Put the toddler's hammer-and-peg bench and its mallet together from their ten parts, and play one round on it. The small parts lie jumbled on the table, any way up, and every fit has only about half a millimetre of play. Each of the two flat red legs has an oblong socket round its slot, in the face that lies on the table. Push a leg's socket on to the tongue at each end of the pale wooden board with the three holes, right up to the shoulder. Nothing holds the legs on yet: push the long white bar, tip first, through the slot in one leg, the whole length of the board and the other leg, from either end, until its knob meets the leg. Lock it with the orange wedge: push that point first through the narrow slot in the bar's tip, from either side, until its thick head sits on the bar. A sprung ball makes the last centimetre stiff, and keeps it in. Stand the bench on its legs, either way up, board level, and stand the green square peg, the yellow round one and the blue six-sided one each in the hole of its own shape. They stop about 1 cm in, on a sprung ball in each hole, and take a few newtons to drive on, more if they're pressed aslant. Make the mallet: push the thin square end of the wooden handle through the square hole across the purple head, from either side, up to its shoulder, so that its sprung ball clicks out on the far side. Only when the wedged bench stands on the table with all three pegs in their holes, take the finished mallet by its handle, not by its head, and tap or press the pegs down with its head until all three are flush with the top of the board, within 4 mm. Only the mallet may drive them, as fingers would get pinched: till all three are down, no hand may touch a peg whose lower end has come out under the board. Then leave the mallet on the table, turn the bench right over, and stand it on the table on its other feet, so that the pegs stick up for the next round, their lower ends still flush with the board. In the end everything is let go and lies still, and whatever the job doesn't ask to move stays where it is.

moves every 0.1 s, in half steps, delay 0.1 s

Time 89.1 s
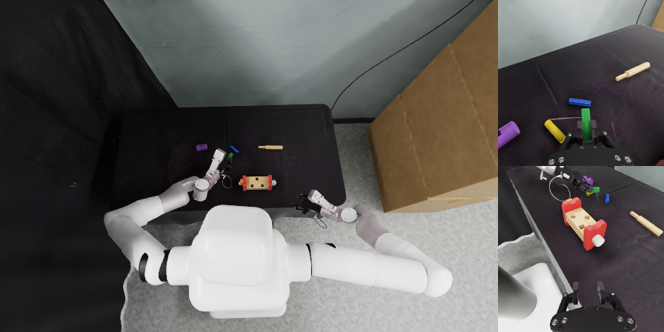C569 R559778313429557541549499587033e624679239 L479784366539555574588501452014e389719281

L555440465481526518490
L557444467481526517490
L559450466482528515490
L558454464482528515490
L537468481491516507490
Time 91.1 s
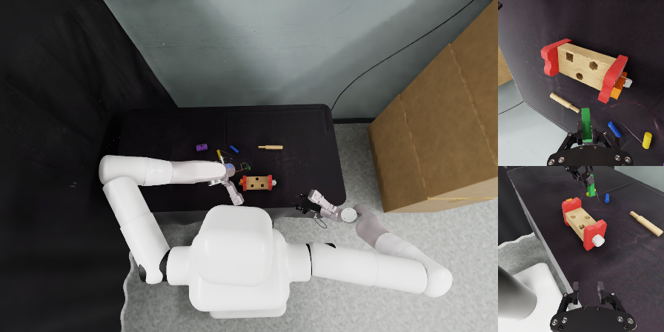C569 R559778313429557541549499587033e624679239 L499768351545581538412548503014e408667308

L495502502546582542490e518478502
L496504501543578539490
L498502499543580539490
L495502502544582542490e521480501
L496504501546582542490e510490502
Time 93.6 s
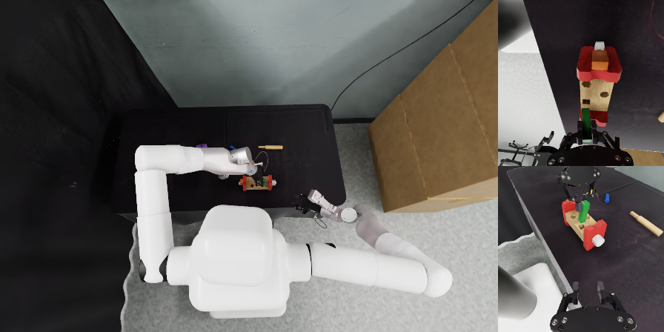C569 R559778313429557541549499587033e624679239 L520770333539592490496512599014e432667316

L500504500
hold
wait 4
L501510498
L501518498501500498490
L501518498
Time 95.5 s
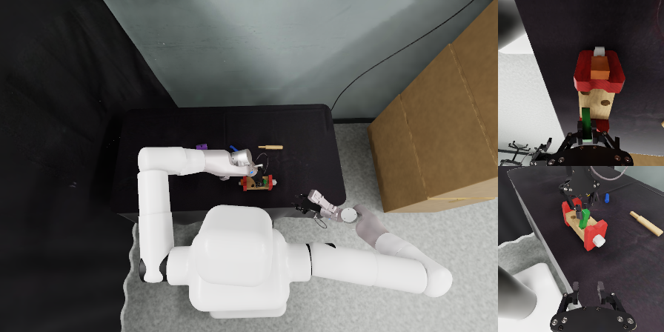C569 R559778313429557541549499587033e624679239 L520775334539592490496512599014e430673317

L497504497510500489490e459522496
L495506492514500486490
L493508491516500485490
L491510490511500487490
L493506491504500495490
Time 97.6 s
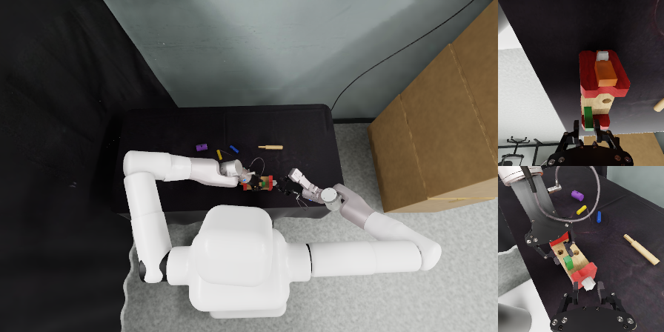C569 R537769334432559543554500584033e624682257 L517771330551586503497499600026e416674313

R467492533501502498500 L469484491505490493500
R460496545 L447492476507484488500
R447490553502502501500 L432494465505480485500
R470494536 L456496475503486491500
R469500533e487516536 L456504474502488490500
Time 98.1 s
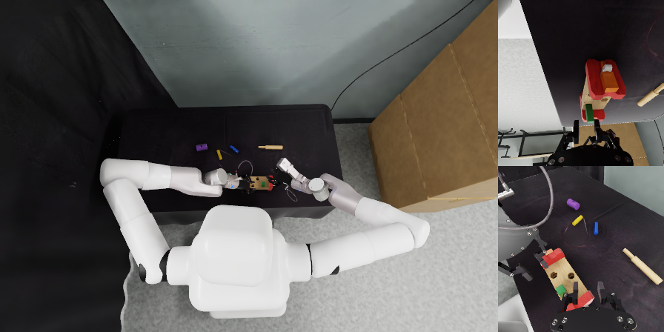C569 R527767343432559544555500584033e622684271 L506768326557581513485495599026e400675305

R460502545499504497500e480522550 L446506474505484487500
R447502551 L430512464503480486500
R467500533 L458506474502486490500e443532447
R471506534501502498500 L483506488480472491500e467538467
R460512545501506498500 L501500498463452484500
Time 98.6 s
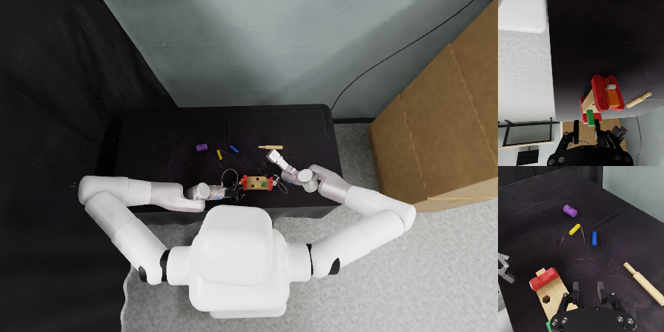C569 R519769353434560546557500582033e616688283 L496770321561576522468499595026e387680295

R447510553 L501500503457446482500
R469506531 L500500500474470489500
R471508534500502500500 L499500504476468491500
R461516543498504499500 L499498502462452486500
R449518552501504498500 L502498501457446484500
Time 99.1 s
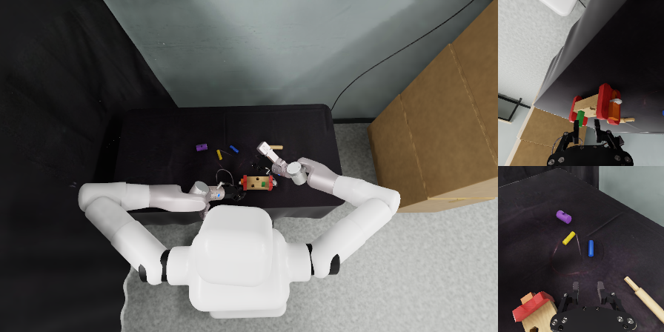C569 R508771363435560547559500581033e609691294 L496770321561576523435532569026e384686292

R471512532 L500500500476470491500
R472514530 L499500502476470489500
R463522544498504499500 L499500504463452484500
R452524551 L499500504457446484500
R471516532e470524519 L499500502476470491500
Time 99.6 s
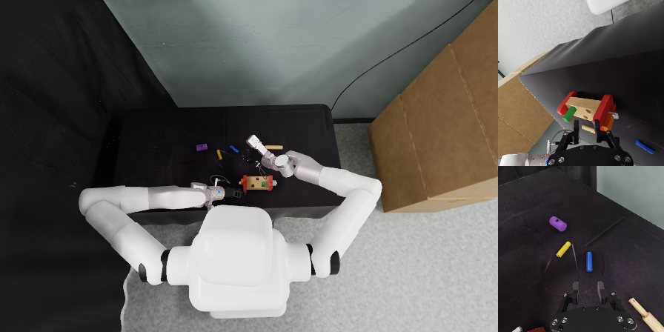C569 R498776373437561548561500580033e598696303 L496770321562575522422557525026e383691289

R474520531500504500500e469528516 L499500502476468491500e494522487
R464528540 L499502502462452486500e493528483
R453534547500504500500 L500500500455446484500
R474520531 L498500499474470490500
R492506510 L499500502466458488500
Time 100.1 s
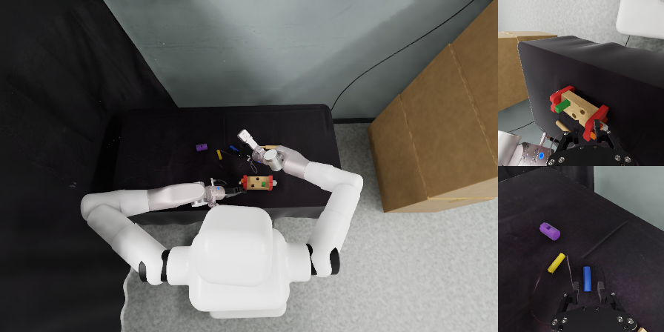C569 R489782381438561549562500578033e589702309 L496770321562576522426565483026e382696286

R503500503 L499500502444430480500
L500500500434420476500
L500500500434420476500
L500502500436420477500
L500502500436418477500
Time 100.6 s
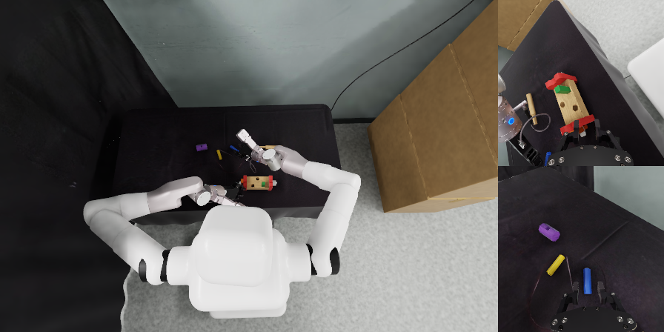C569 R489782381438561549562500578033e587702309 L496770321562575522479543412026e381703281

L499502497434420476500
L498500499434420476500
L474508489465448479500e482534427
L451518476496474482500e458492406
L442526466500484487500
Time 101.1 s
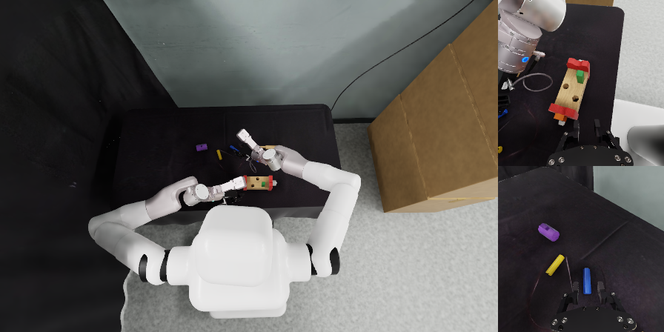C569 R490782381438561550563500578033e587702309 L492770320565571528535504406026e379711270

L439530467502486488500
L443530471503484486500
L443536469500486489500
L466524477499492496500
L469522485499494497500
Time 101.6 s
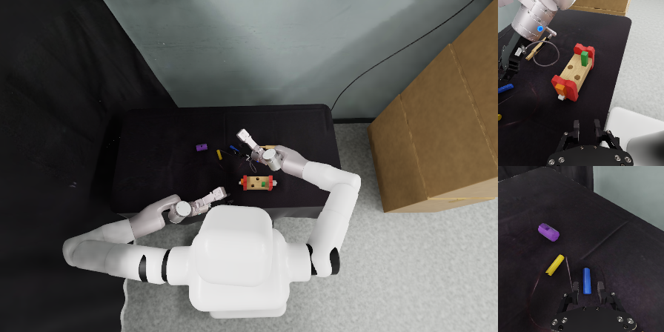C569 R490782381438561550563500578033e587702309 L480776314568563537545503411026e371702254

L475518487500494494500
L471522485499494496500
L477518487501494496500
L482516491
L484514492499496497500
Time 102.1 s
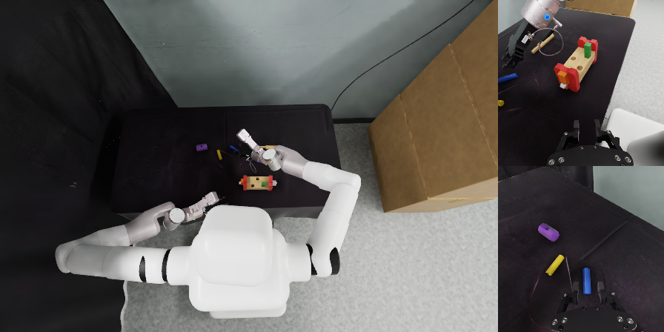C569 R490782381438561550563500578033e587702309 L476779311570559541549502413026e370698251

L485510495
L483512494501496498500
L486512493
L488510493499498497500
L492504497
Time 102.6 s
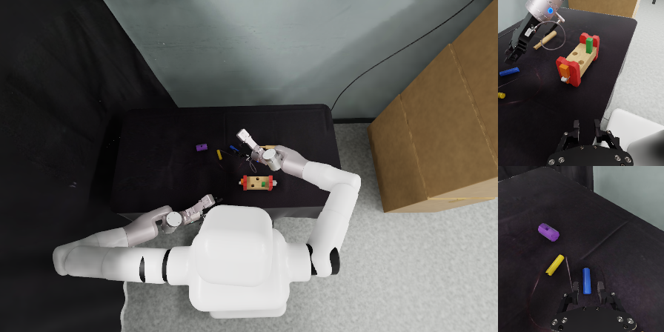C569 R490782381438561550563500578033e587702309 L473781310570557543551501414026e369697249

L496504499
hold
hold
R494524504
R488548509501500498500
R486556503
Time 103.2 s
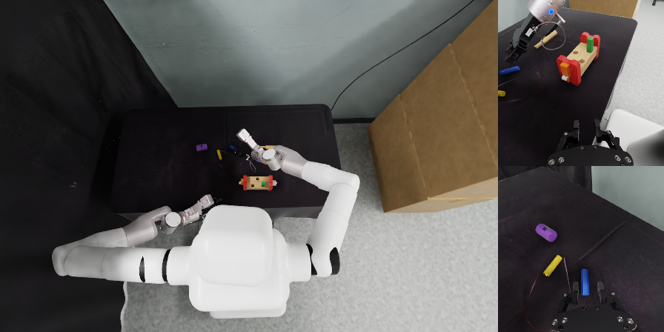C569 R489786383439561551563500577033e585704309 L472781310570557543551501414026e369697249

R487548502
R493534502
R494526500
R496514499
R495508496
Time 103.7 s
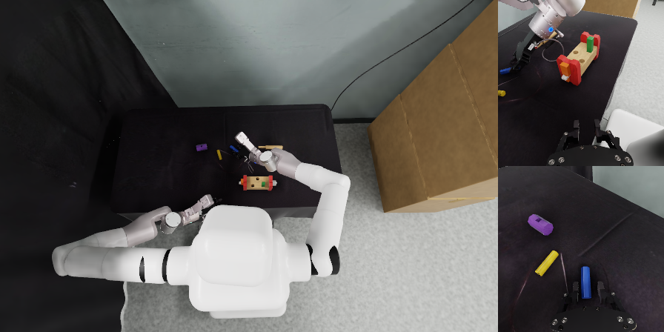C569 R487793384439561550563500577033e580709310 L472781310570557543551501414026e369697249

R495504496500498500466
R497504497500498500466
R497502497500500500478
R498502495501500498486
R498502495500498500486
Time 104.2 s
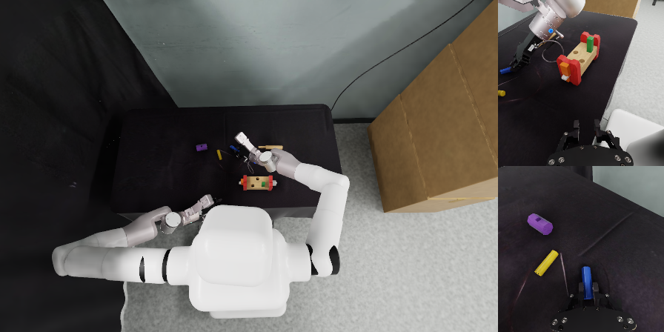C569 R487794384439561551564499577015e580709310 L472781310570557542551501414026e369697249

R499502497498498499486
R502486501
R502472501
R499444502
R499424504
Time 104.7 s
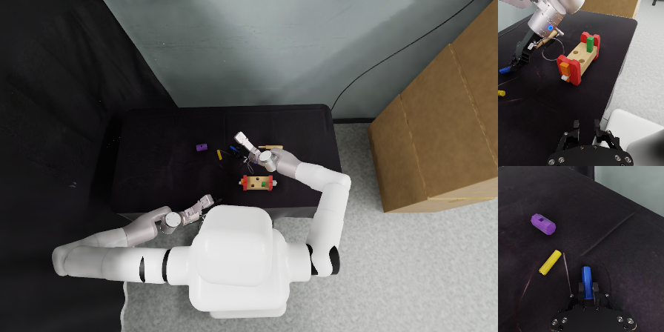C569 R487790383439563549563500578015e581707310 L472781310570557542551501414026e369697249

R497444508
R498476506e508502495
Re504510495
hold
R499496502
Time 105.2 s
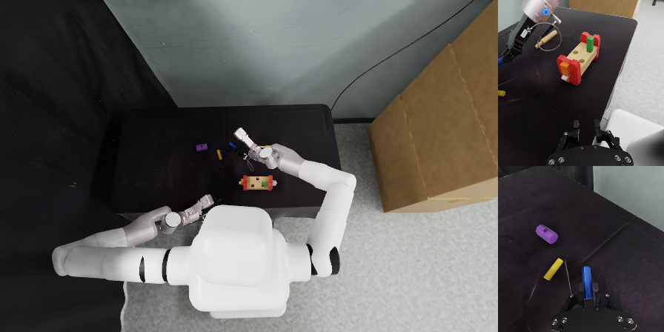C569 R487783383439562550563499578015e585704310 L472781310570557542551501414026e369697249

R499496502
hold
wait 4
R514474467496488494490
R529448432490476486490
R533442433490476486490
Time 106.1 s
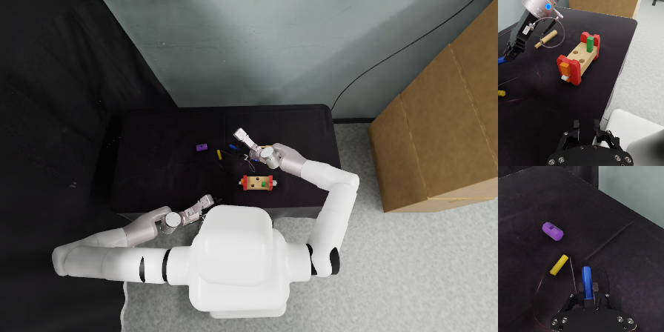C569 R490778376438567542556500583015e588700309 L472781310570557542551501414026e369697249

R528454440491478488490
R526466446491480488490
R526470446491478488490
R527470442491478490490
R527476450491482490490
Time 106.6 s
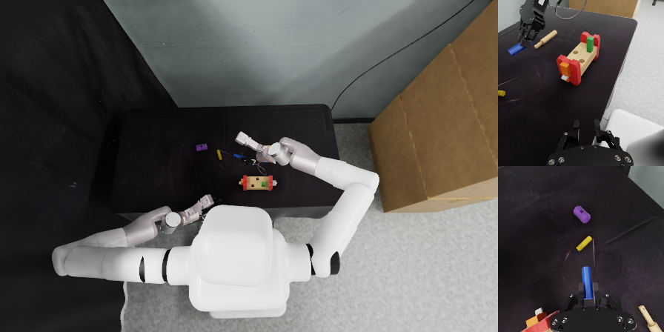C569 R496769361438575523539503592015e597688306 L472781310570557542551501414026e369697249

R516488474523456485490
R505496493554426481490e499480502
R503504497563418478490e496482505
R501504498563420480490
R501504496563420478490
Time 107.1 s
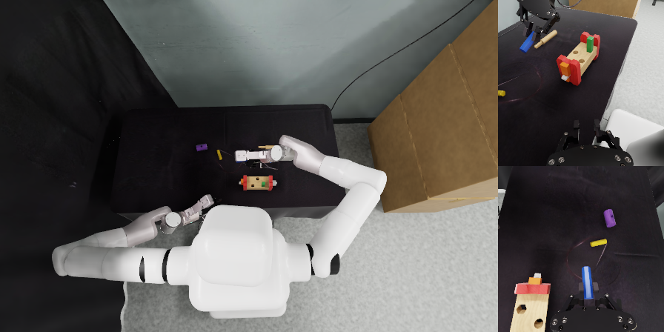C569 R498767358439577519478461589015e598682306 L472781310570557542551500414026e369697249

R503504497563420478490
R501502498563418480490
R502502501563420480490
R503502503563420478490e494488504
R503502499563420478490e495492502
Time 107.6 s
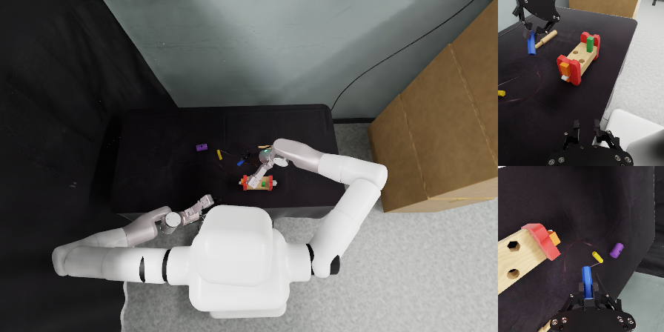C569 R498767358440578518424437515015e595675308 L472781310570557542551500414026e369697249

R497500501562420482490
R499502497562420482490
R502502501563420480490
R501502496563420480490
R499502497563420480490
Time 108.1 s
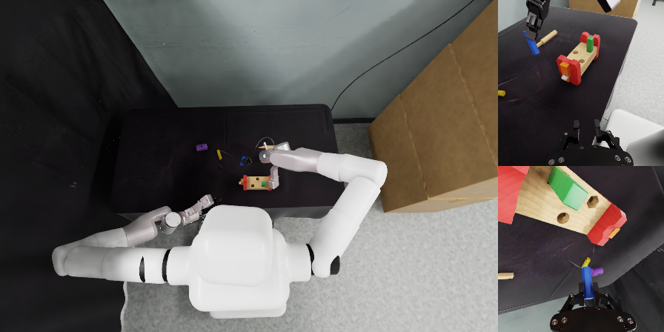C569 R498767358439577519438469427015e594672308 L472781310570557542551500414026e369697249

R499504496563420480490e495494502
R513494469529442485490e514496490
R524484441495468490490
R518482456493484495490
R521488454493482495490
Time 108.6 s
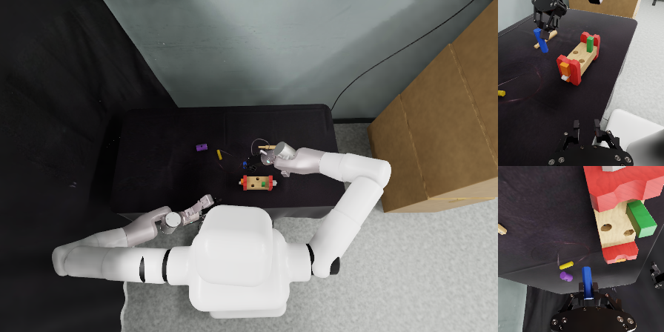C569 R501765351441580509476493403015e595669307 L472781310570557542551500414026e369697249

R529492438488476491490
R523492455492482493490e521504484
R521498461493484495490e522514487
R516500455490484498490
R518500457491486497490
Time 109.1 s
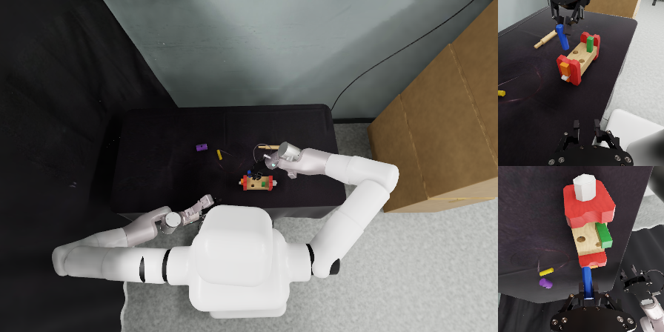C569 R507764338445583492493486401015e599668304 L472781310570557542551500414026e369697249

R515500469495488496490
R509512482497492497490e508516496
R504520489e506524500
R501520492
R502516494497498501490
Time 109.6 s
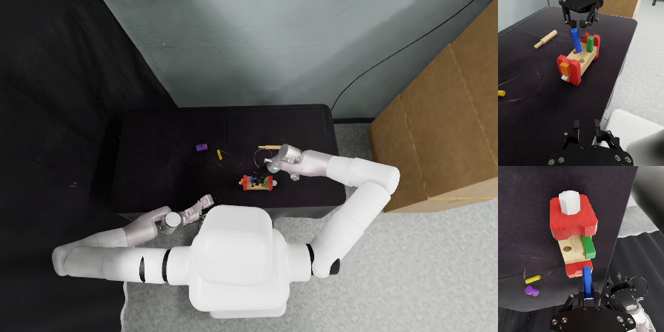C569 R509766333447584487498484401015e600669303 L472781310570557542551500414026e369697249

R504516495
R505518493
R503518492498498499490
R502514494
R501508496e503514499
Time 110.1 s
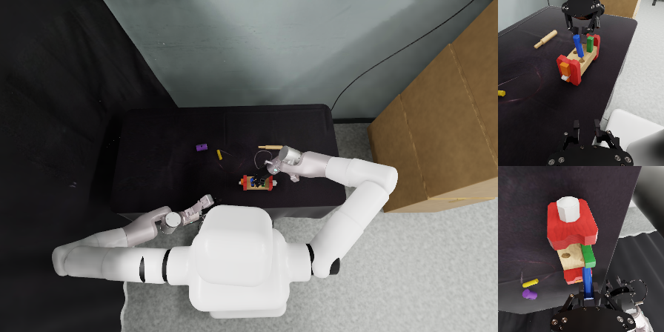C569 R509769332447583486500483402015e600671304 L472781310570557542551500414026e369697249

R501504498e505512498
hold
hold
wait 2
R503510499
R503520499
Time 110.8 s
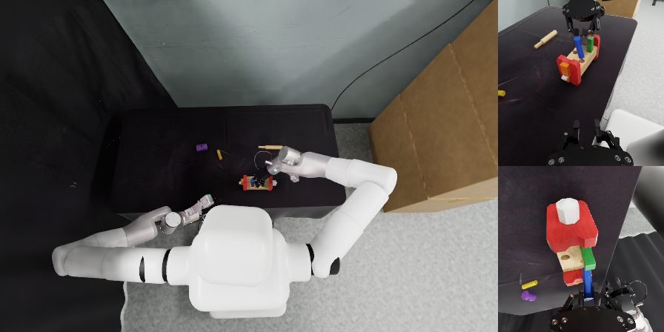C569 R509770332447583485500482402015e600673304 L472781310570557542551500414026e369697249

R503520499
R500514500
R500510500
R500510500
R499506502
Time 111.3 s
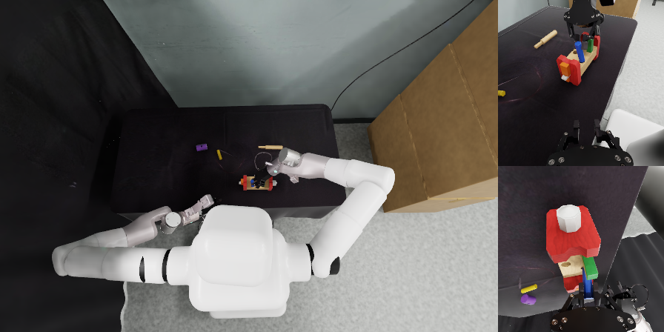C569 R510773332447583485500482402015e599674304 L472781310570557542551500414026e369697249

R499504504
R499504504
R499504504
R500504500508500503490
R501504498514500507490
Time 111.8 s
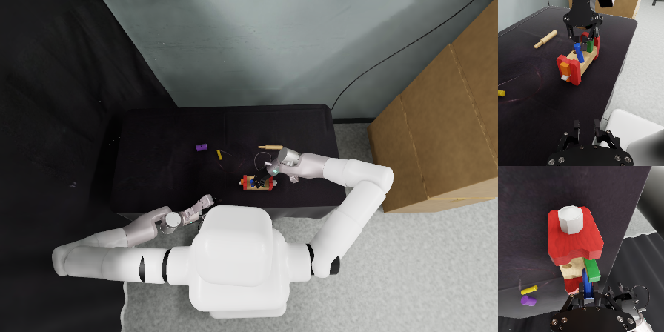C569 R509774333446583487500485401015e600675304 L472781310570557542551500414026e369697249

R505508491517500511490e534520470
R507510488519500511490e538524467
R506510489514502509490
R503506491505500504490
R502504494
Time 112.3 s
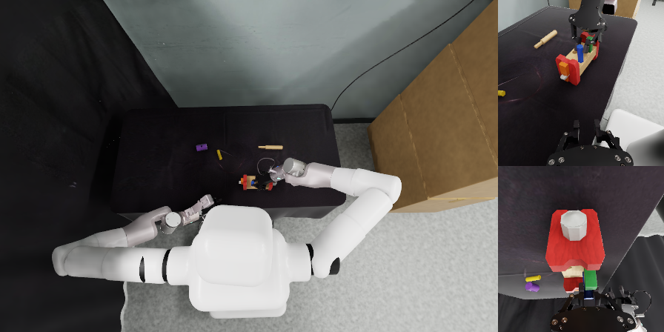C569 R510775332440580498501498400015e606678299 L472781310570557542551500414026e369697249

hold
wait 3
R498504499 L497502525494484504505
R497504501501502498490 L495502549488470509505
R497502501501502498514 L501494562488466509500
R497500501500500500514 L502492565489466507500
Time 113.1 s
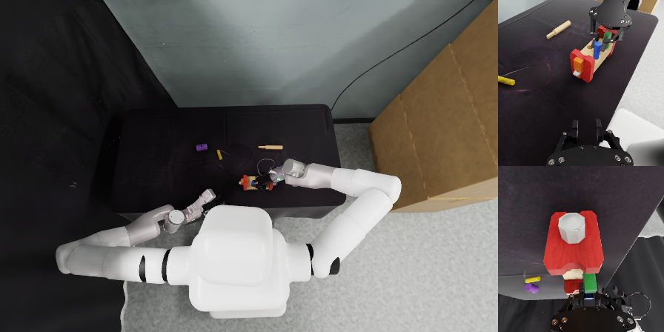C569 R510776331441580498500498400016e606678298 L470783317559564549566497425030e371701252

R506470500501502503512 L502492560492468505500
R516440502501504503500 L500492559494470504500
R513444505 L502494541497480503500
R531466507501510509500 L501496539497482501500
R556482503500516513500 L498498542495476502500
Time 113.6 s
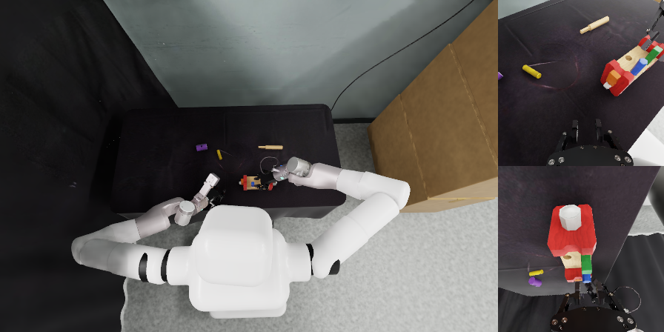C569 R514767331438578500497497400028e611676291 L470783329543570557583495444030e375711257

R571490504500518513500 L498496546497476503500
R567494503500516513500 L503494546499476504500
R571502504500518513500 L498496546499474504500
R570506506500518513500e530524428 L501496543497476501500
R541504504469540510500e516520457 L499498551497472503500
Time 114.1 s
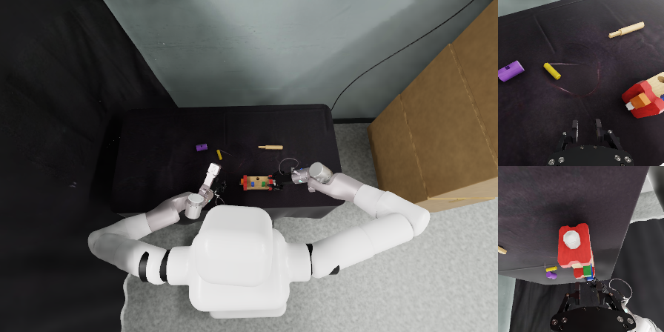C569 R532767331430571509483496401028e620678275 L469783339527574562594496465030e382721264

R513500505439564510500 L497496561499466504500
R499496504432570512500 L500494566501464503500
R503500503433570510500 L500496566501462503500
R502500505431568509500 L500498566502462501500e574554531
R502498505431568509500 L500496564504462501500e576548530
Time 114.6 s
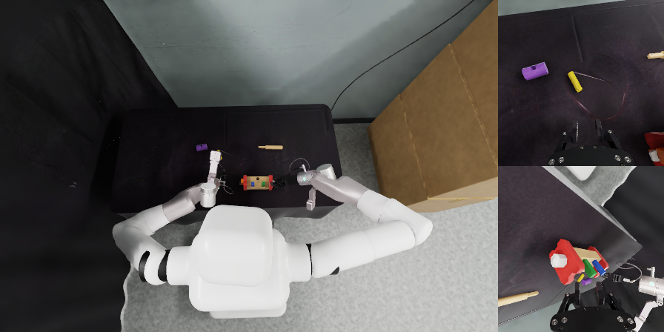C569 R533767331429569509436441450028e622681271 L467783355502574567600500497030e397733272

R501498504431568507500 L497500561504460501500
R501500503431568507500 L501500562504462501500
R501500503431568509500 L498496565508462503500
R502502501431568509500 L498496565509462503500
R502502501431568509500 L504522518498474495500
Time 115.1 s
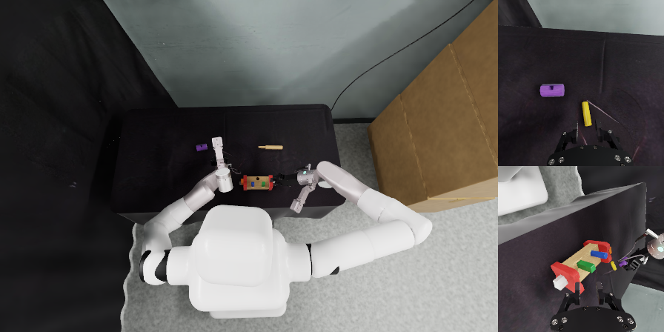C569 R533767332429570510438431539028e622681271 L465781372476569569595502531030e418744275

R503500499429568508500 L504514499495492496500
R501500498429568508500 Le525512479
R500498500431568509500e503510491 Le528514476
R499498497430568511500e503512491 L504506495
R499498497430568511500
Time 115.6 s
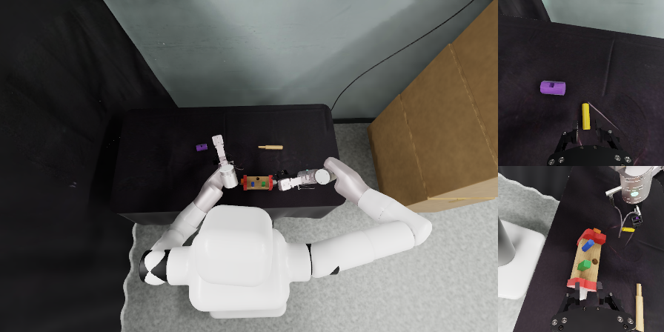C569 R533767332429570510491476597028e622681269 L466783372475571566594501534030e431750269

R527506497459542513500 L495498502
R555512501491520514500 L496498501e526510480
R557518501497514509500 Le530512477
R551522499497512509500 L506506494
R549522501498510510500
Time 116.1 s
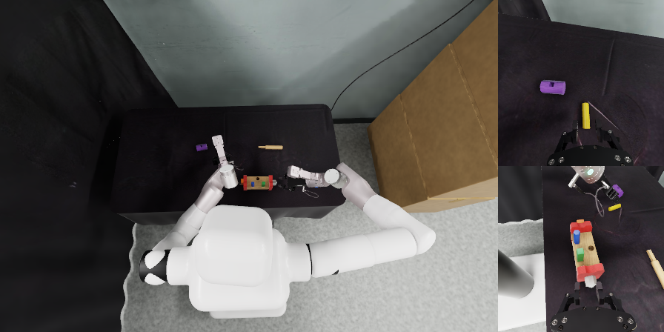C569 R543770332424563515515495599028e624682265 L466783372475571566594501534030e434751267

R553526500497510509500
R530516500498506506500 Le523506483
R524516498497506503500 Le526508482
R522512499499504504500 L501504496
R525516501499504504500
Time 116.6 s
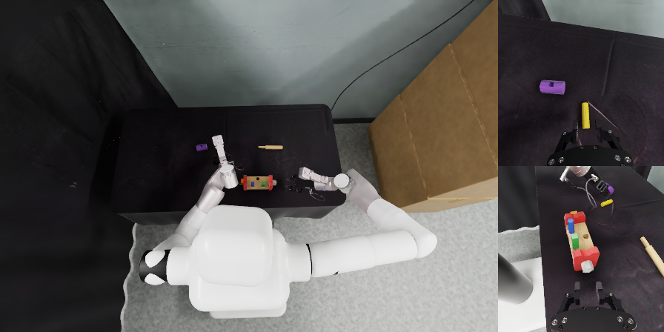C569 R551774332422560519521497598028e624683263 L466783372475571566594501534030e436752265

R519512500499504504500
R513510498499504504500
R511508500 Le522504487
R513510500499502502500 Le523504485
R512508502499502504500 L503504497
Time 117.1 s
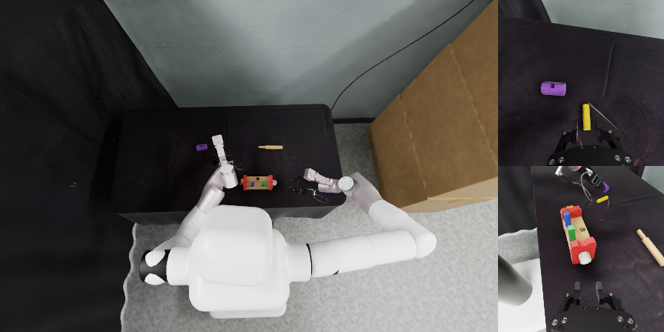C569 R555777332421558521524498597028e624684263 L466783372475571566594501534030e438752264

R511508500
R506504500
hold
hold
hold
